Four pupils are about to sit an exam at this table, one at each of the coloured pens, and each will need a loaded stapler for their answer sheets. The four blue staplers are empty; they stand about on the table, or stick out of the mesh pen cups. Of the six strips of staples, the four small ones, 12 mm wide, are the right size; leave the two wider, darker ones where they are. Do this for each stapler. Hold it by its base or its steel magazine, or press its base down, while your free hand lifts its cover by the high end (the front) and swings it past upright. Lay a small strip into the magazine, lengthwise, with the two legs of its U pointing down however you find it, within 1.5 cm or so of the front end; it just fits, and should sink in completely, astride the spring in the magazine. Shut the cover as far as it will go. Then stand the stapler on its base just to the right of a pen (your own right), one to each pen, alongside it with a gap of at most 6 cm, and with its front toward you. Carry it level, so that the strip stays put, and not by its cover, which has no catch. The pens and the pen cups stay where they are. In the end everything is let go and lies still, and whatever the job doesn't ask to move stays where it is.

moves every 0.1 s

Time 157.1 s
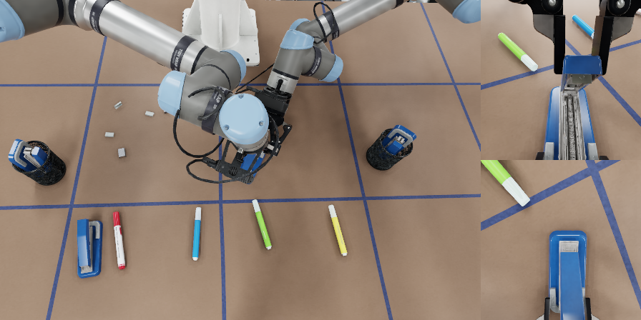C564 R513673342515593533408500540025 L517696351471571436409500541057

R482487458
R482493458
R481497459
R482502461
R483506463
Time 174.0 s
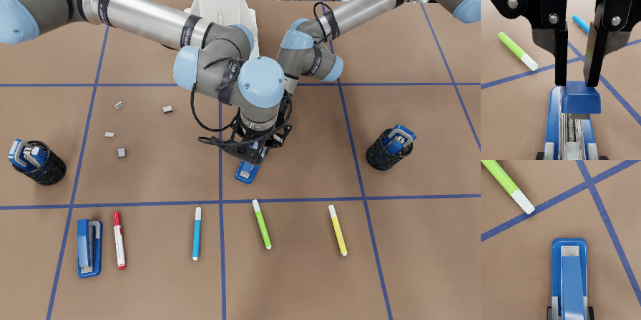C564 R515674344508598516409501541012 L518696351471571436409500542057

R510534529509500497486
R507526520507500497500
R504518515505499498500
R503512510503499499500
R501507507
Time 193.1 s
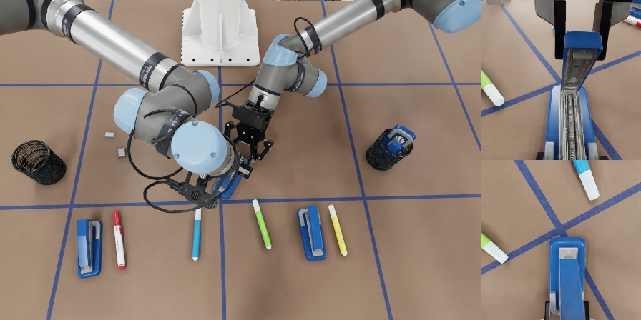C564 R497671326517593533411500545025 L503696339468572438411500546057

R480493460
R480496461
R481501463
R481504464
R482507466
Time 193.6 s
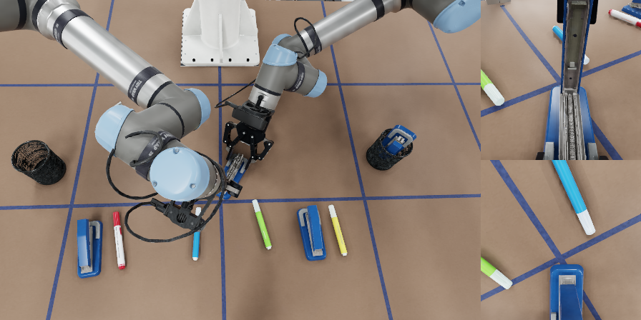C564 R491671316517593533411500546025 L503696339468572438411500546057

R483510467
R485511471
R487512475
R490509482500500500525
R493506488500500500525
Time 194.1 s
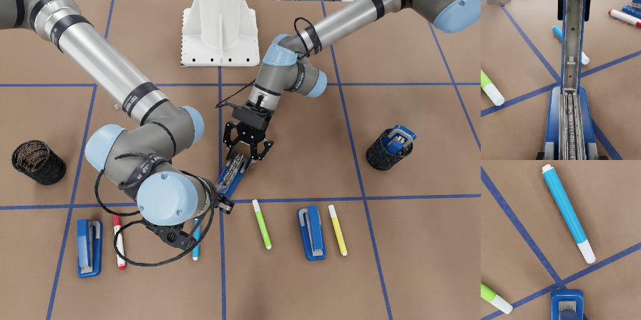C564 R487674308517593533411500546025 L503696339468572438411500546057

R498489497500500500525
R501472503500500500525
R504458508500500500519
R505450512
R496462513500503500500
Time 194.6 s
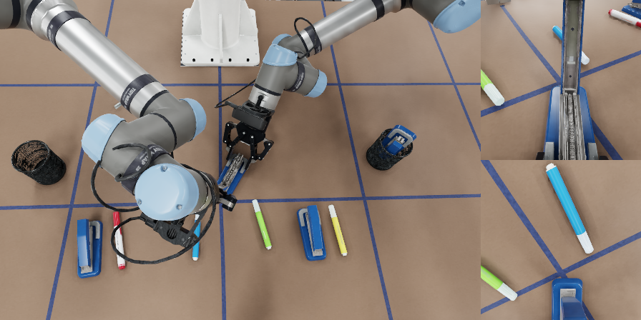C564 R489666310517593533411500545050 L503696339468572438411500546057

R489476514500505500500
R470493521499512501500
R454506528499518501500
R435516538499525501500
R421523547499531501500
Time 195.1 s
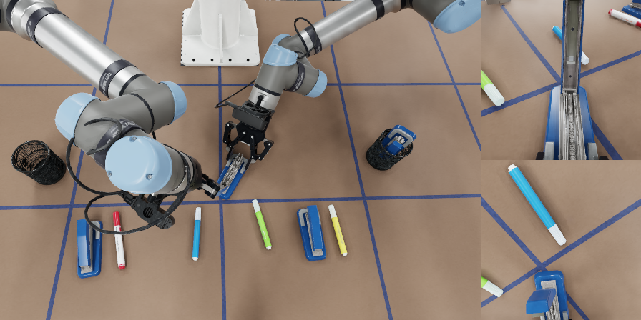C564 R479664316521593530418500557050 L503696339468572438411500546057

R412527555499535500478
R406529559500537500478
R404529561500538500478
R404529561500538500490
R404529561500538501491
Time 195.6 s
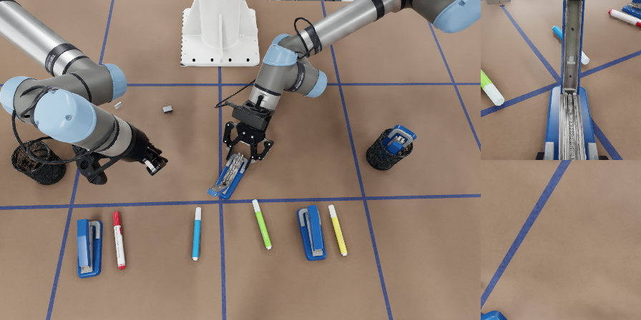C564 R452674333530593519445500584027 L503696339468572438411500546057

R403529561500538501500
R403529561500539501500
R402529561500539501500
R409526557500536501500
R416524553500534500500
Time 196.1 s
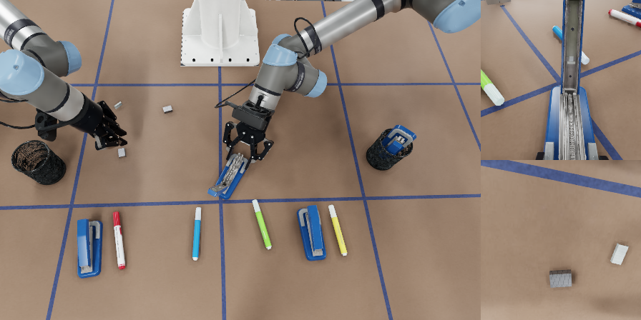C564 R423683351534594506482500598028 L503696339468572438411500546057

R433518542500526500500
R449513532499520500500
R467508520500513500500
R481504512500508500500
R490501506500504500500
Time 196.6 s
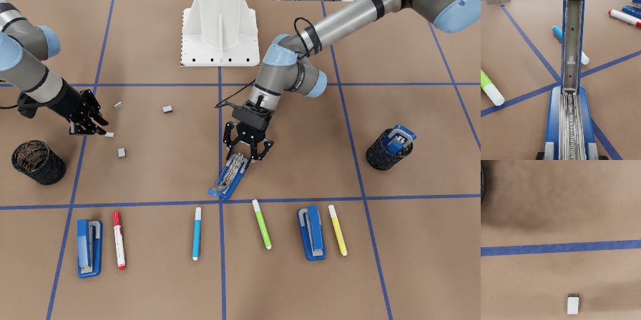C564 R409688360534594499502500600028 L503696339468572438411500546057

R495500503
R497499502
R498499501
hold
hold
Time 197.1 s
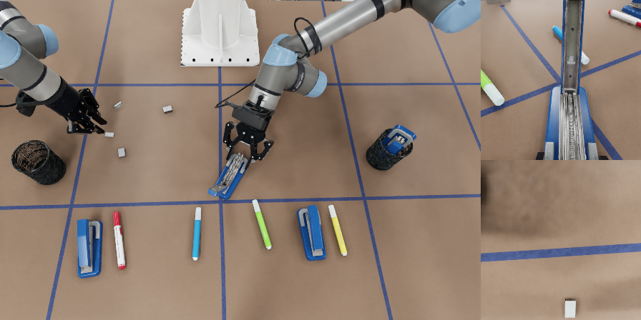C564 R408688361534594499503500600028 L503696339468572438411500546057

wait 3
R502504500
R503508500
R506516499
R508523499
R508523499
R508522500
R506518500
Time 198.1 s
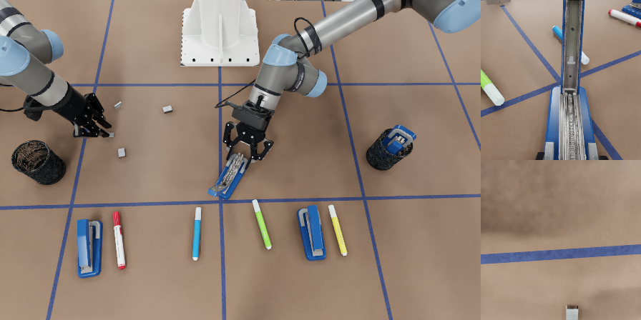C564 R409693361534594499503500600028 L503696339468572438411500546057

R505514500
R503509500
R502506500
R501503500
R501502500
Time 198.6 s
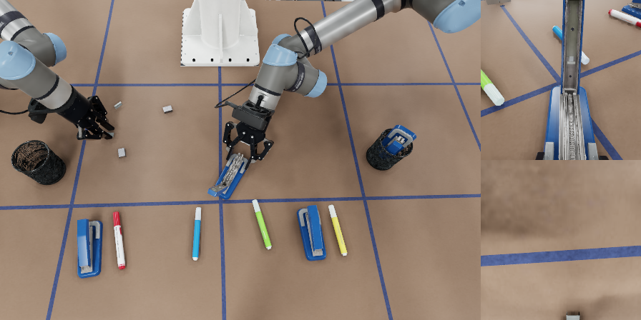C564 R410696361534594499503500600028 L503696339468572438411500546057

hold
hold
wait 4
R500500500500500500472
R500500500500500500472
R500500500500500500472
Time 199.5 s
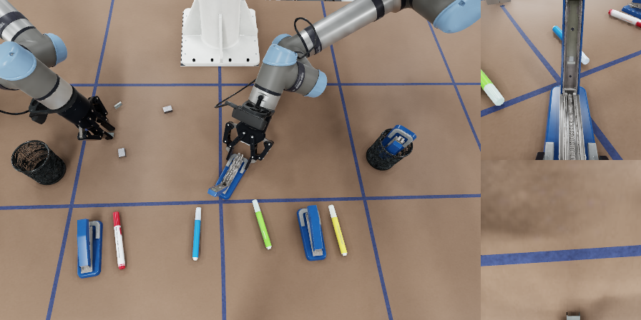C564 R411696361534594499503500600021 L503696339468572438411500546057

hold
R500500500500500500486
R500500500500500500489
R500500500500500500489
R500500500500500500489
R500496500
R500493500
R509486498499497500490
R517479496498494500490
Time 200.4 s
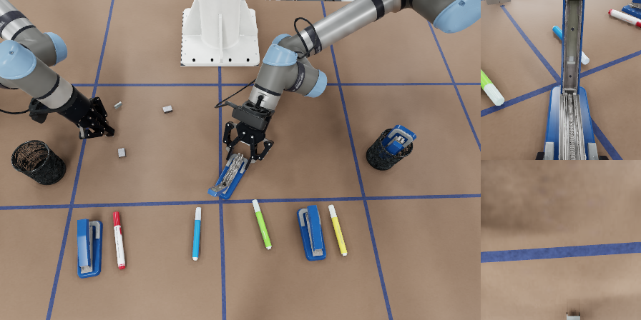C564 R411695361534594499502500600010 L503696339468572438411500546057

R538477490496486500490
R557476486494480499490
R577479481492473498490
R592481478491467497490
R603484476491463496490
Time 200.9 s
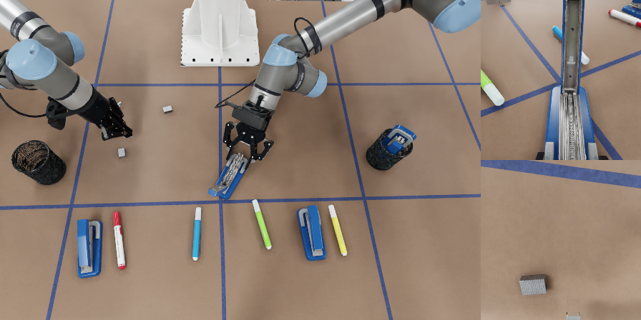C564 R426689357535594500484506599010 L503696339468572438411500546057

R609486474490461496490
R612487474491460495490
R613487475491460494490
R615487475492460493490
R616487475492460492490
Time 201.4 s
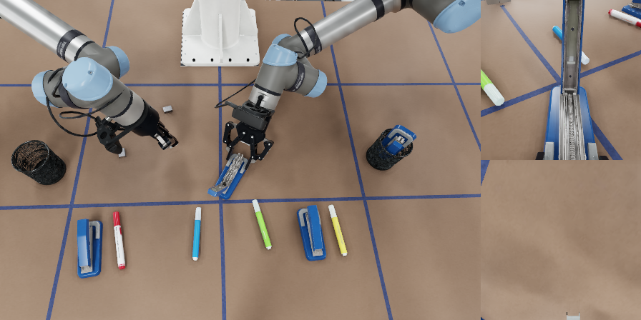C564 R463685348539592507443518581010 L503696339468572438411500546057

R614488475493460491490
R612488475494461491490
R599493477495465492490
R586498479496470492490
R563505485497478494490
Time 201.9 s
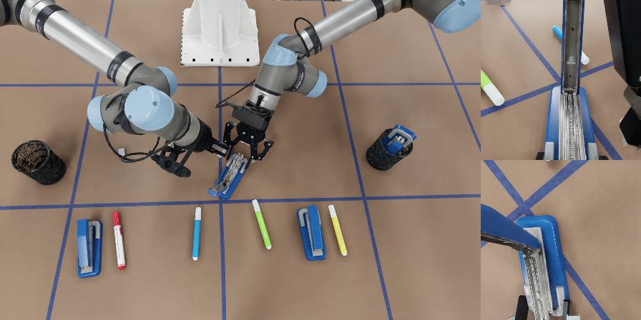C564 R494683342542589518420528553010 L503696339468572438411500546057

R544510489498484496490
R526510493499491497490
R514509496499495499490
R508506499
R504504500
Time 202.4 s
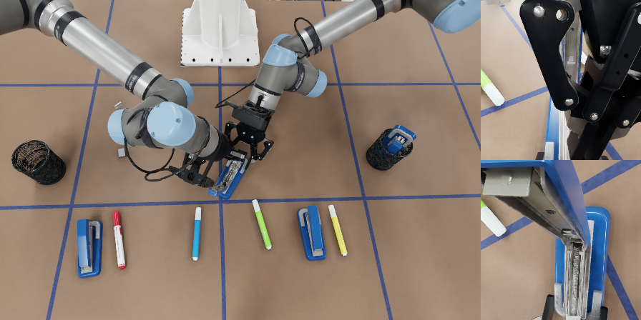C564 R502686339543588521415531544010 L503696339468572438411500546057

R502502500
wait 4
R500501500
R500503500
R500504500
R500504500
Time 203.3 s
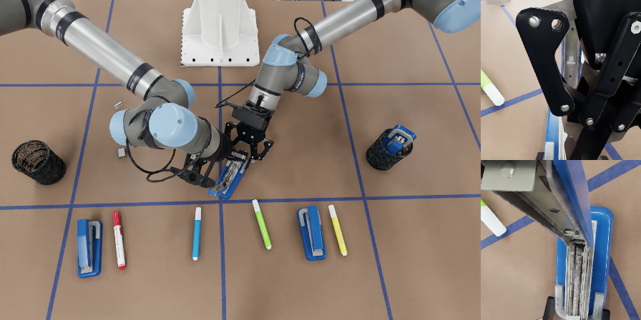C564 R503687339542588521415531543010 L503696339468572438411500546057

R500503500
R500502500
R499501501
hold
R498501501
R498501501
R498501501503500505490
R498501500505500510490
R499501500508500515490
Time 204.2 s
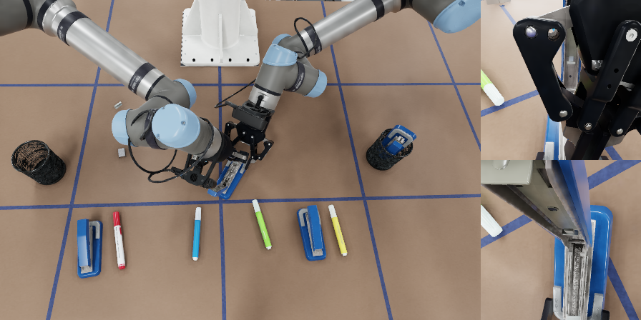C564 R503687340540589522414527544010 L503696339468572438411500546057

R499501499510500519490
R499501499511500521490
R499501499511500522490
R499501499509501517490
R498500499506501512490
